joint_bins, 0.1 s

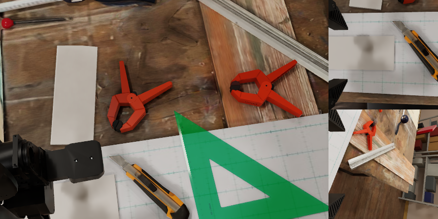R joints 42 -6 -62 -140 -15 39 69, 271 -440 192, 76 33 -55, 38 -92 -2, 108. L joints -44 64 -75 -144 -29 78 -83, 272 217 71, -2 0 -100, -100 1 2, 91. Camera 141 50 814, 34 -6 -94, -17 -99 0

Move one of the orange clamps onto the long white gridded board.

128 128 128 128 128 128 128 255 128 127 127 129 128 128 129 208
